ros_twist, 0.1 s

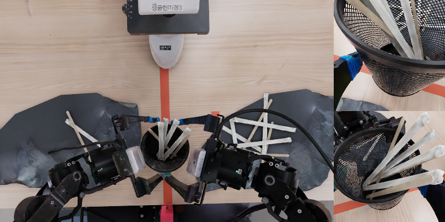R 235 -9 129, 26 88 -40, 96 -28 -1, 87. L 239 0 85, 26 -90 -36, -96 -28 0, 92. Camera 299 -10 706, 1 0 -100, -4 -100 0

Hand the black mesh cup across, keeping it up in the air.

right_twist: {linear: {x: -0.003, y: 0.001, z: -0.001}, angular: {x: 0.00, y: 0.00, z: 0.00}}
right_gripper: {position: 0.046}
left_twist: {linear: {x: 0.000, y: 0.000, z: 0.000}, angular: {x: 0.00, y: -0.02, z: -0.02}}
left_gripper: {position: 0.051}
